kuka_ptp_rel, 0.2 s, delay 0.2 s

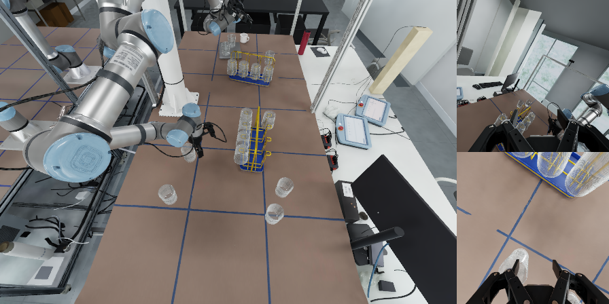R joints 27 -124 129 -53 109 42, 213 -517 121, -1 0 -100, 47 -88 -1, 80. L joints -42 -126 -118 -151 -103 -57, 439 -5 567, 36 -92 -16, -79 -39 48, 88. Camera 403 -1122 1004, -2 57 -82, 100 5 1

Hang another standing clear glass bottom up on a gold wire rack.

R: PTP_REL {A1 -0.14, A2 -0.02, A3 0.11, A4 -0.23, A5 -0.09, A6 0.01}
R: GRIP(79.4)
